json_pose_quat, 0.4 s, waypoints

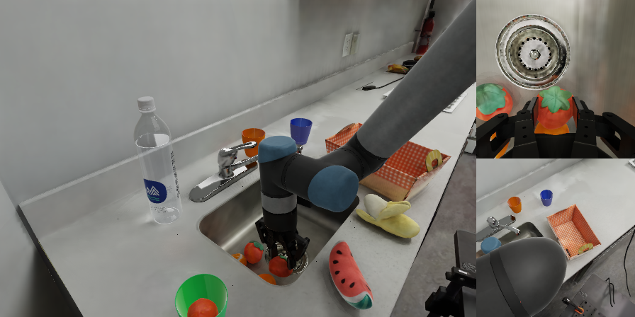R 481 63 -83, -14 1 -99, -99 -1 14, 40. Camera 250 454 457, 59 -62 -51, -73 -68 -1
{"arm": {"position": [0.481, 0.063, -0.083], "rotation": [0.044, 0.707, -0.703, -0.054], "gripper": 0.040}}

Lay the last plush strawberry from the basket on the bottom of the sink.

{"arm": {"position": [0.481, 0.063, -0.103], "rotation": [0.044, 0.708, -0.703, -0.054], "gripper": 0.002}}
